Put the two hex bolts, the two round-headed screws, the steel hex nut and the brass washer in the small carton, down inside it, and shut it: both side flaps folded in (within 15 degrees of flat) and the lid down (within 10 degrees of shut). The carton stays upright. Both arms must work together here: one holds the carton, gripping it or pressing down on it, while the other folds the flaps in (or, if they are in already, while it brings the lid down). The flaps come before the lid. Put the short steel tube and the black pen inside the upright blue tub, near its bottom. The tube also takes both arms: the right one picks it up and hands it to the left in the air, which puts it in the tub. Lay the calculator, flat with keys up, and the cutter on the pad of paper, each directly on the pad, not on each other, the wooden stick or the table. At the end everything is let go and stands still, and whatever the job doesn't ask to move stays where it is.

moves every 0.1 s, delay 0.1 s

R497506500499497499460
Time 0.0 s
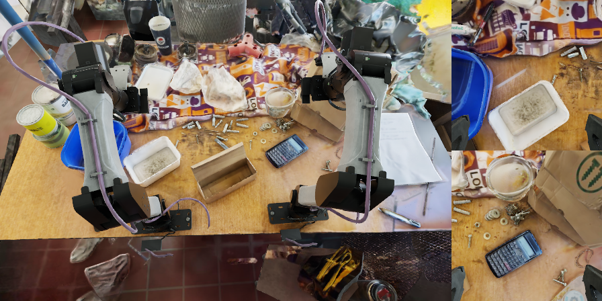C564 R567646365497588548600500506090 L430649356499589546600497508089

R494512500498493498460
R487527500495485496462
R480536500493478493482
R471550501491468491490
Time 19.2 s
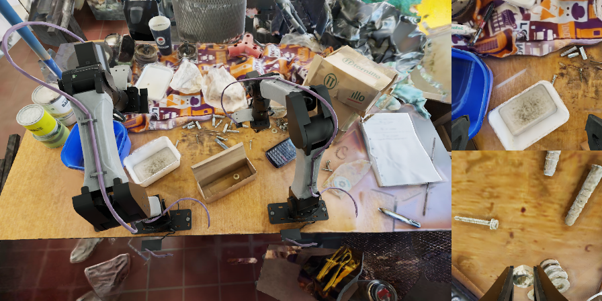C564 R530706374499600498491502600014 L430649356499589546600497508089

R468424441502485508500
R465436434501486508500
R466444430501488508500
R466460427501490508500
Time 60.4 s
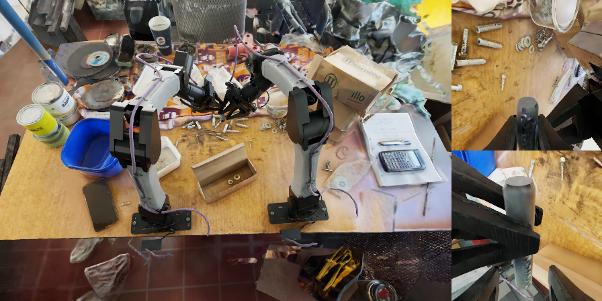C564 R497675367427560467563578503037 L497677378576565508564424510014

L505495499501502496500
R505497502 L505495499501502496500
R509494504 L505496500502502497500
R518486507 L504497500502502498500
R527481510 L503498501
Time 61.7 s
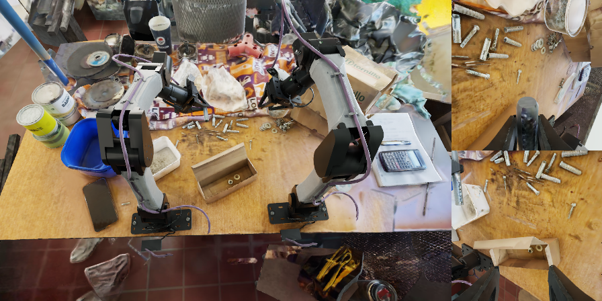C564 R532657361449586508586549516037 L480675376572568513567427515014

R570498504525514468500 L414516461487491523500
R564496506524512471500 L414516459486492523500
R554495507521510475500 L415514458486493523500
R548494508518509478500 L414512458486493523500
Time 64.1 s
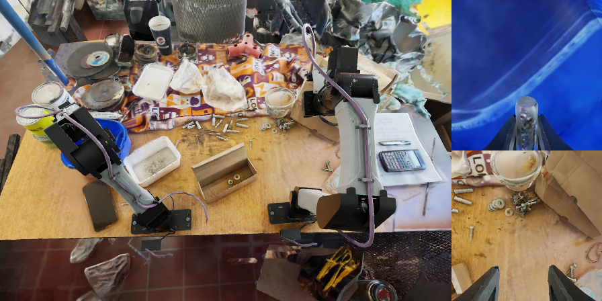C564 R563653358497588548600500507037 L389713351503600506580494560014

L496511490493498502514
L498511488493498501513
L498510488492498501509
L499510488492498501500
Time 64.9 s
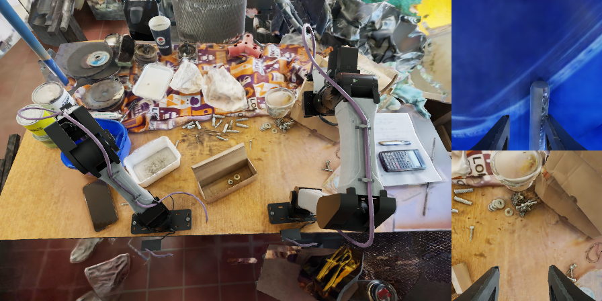C564 R563653358497588548600500507037 L388715350500600504579497561026

L502503495497500500500
L501503495497500500500
L501503495497500500500
L501503495
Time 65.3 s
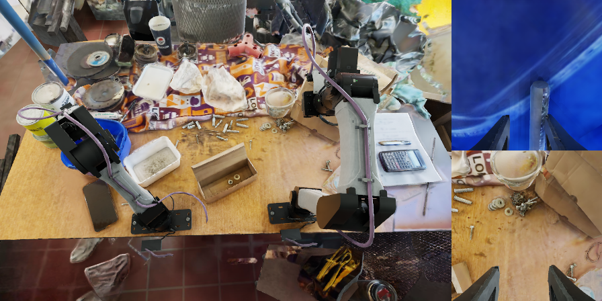C564 R563653358497588548600500507037 L388715350500600503579498561026

L502503495
L502503495
L502503495
L502503496
L502503496
L502503496
L502503496
L502496496
L502489496
L502473496
L502457496
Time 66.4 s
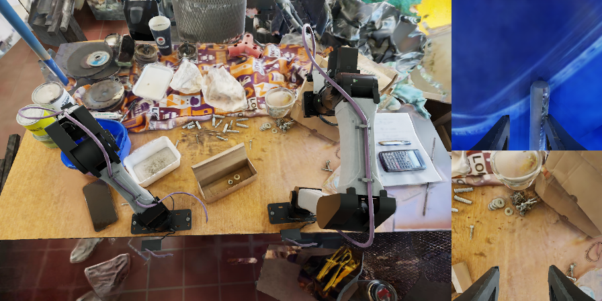C564 R563653358497588548600500507037 L388715349499600501579500561026

L500436502502505499500
L496420511508510501500
L496417518511516502500
L501422520511521501500
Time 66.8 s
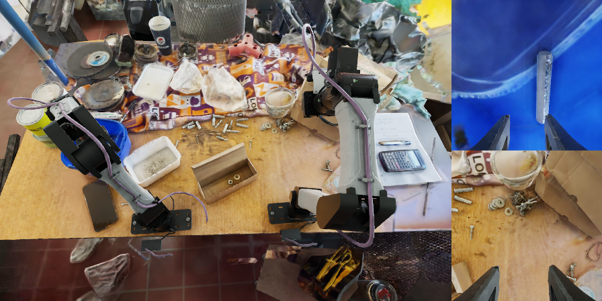C564 R563653358497588548600500507037 L388703346501600494582503558026

L507440536511527500500
L511455551510532498500
L515471574511538498500
L516483588510540497500
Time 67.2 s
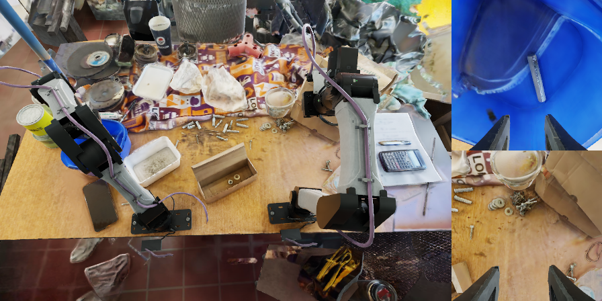C564 R563653358497588548600500507037 L387688355498600498593503536026

L516495589511541496500
L516499586512540496500
L516507571512536496500
L515513560512533496500
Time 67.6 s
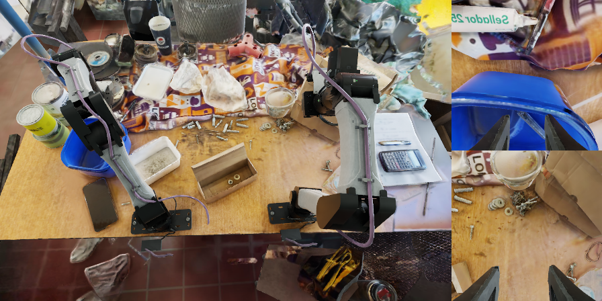C564 R563653358497588548600500507037 L389692380499600499600501498026

L514514546511528495500
L510511542512524496500
L507502538514518497500
L506495536515514497500
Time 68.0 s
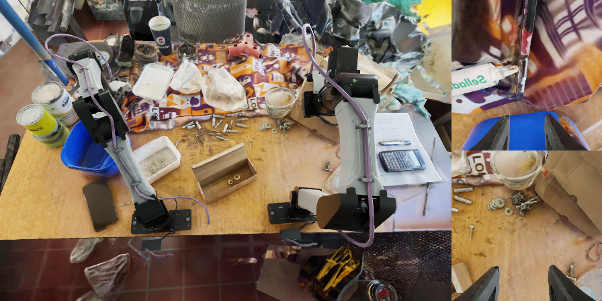C564 R563653358497588548600500507037 L392703388502600496596497473026

L506487532515510497500
L506484529515507497500
L507483526514505497500
L507482525513504497500
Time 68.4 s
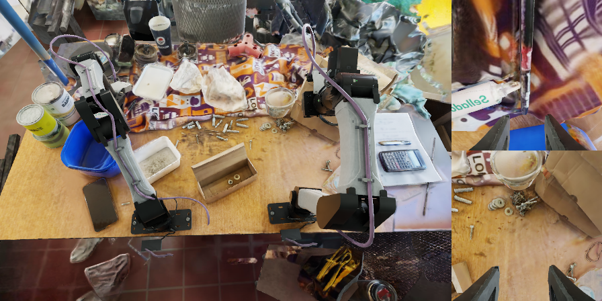C564 R563653358497588548600500507037 L392705390502600498594497466026

L508482524513503497500
L508482523513503497500
L508484521511502497500
L506485516509502497500
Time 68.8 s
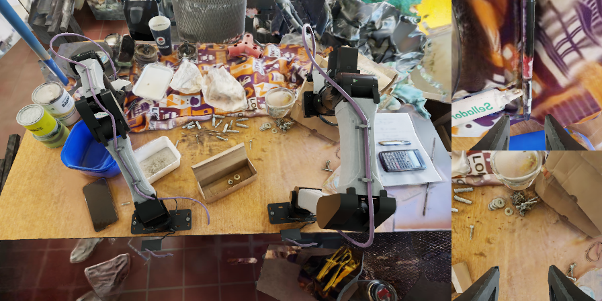C564 R563653358497588548600500507037 L392705393503600502593498464026

L504486511507501498500
L502492504504500498500
L501496500
L500496499
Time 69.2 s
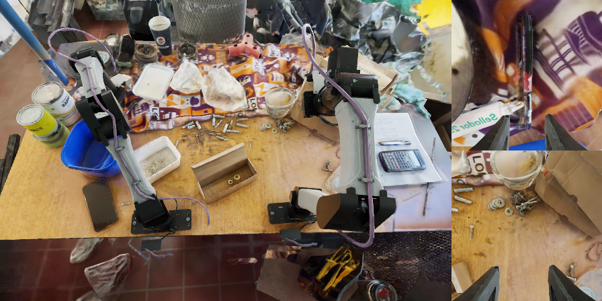C564 R563653358497588548600500507037 L394702397506599509593498462026

L499496498
L499496497
L499497497
L499498498
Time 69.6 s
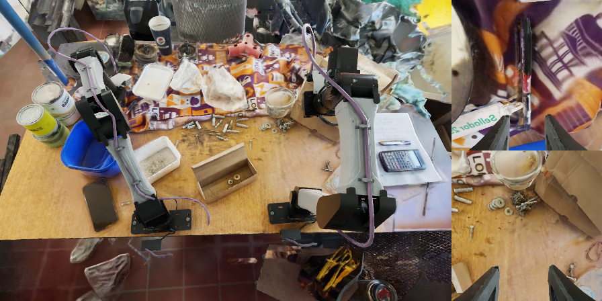C564 R563653358497588548600500507037 L394701397506599509593498462026

hold
L499503499
L500503499
L500503499
L500503499
L499503499
L499503499
L500503499
L500503499
L500507500
L499512500499501501500
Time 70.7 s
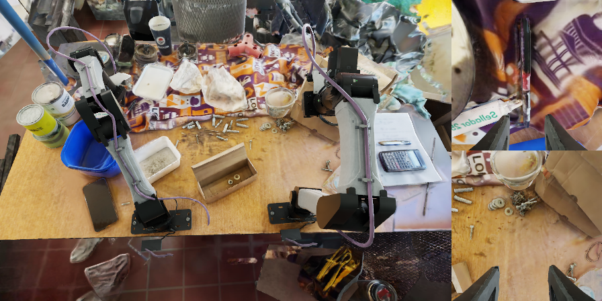C564 R563653358497588548600500507037 L394701397506599510593498462026

L499521502
L498526503500502501500
L497527505
L497526507
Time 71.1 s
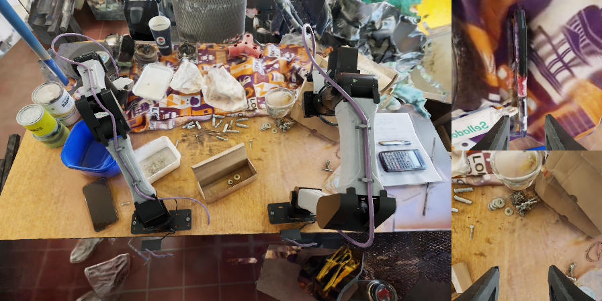C564 R563653358497588548600500507037 L395707396507599507593496462026

L497523508
L497521508
L498519507
L500520505
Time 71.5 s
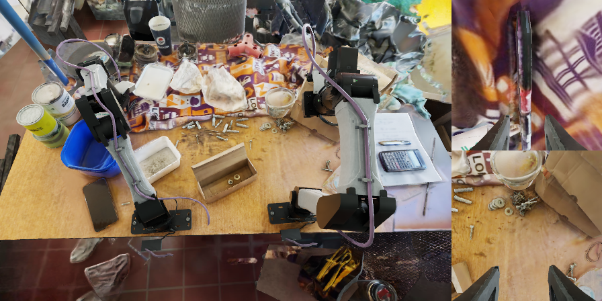C564 R563653358497588548600500507037 L394712397506599509593498462026

L501519503
L501517502
L501514502
L502514501
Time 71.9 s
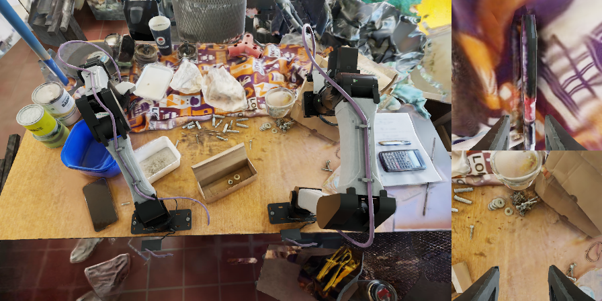C564 R563653358497588548600500507037 L394713398505599511593499462026

L502514500
L502514500
L502513499498501499495
L502508499498501500495
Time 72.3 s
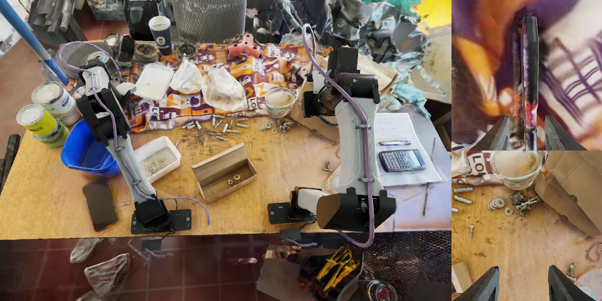C564 R563653358497588548600500507037 L394715398506599510592499462026

L501502500499501500490
L502502499499500500490
L502502499499500499490
L503502498499500499492
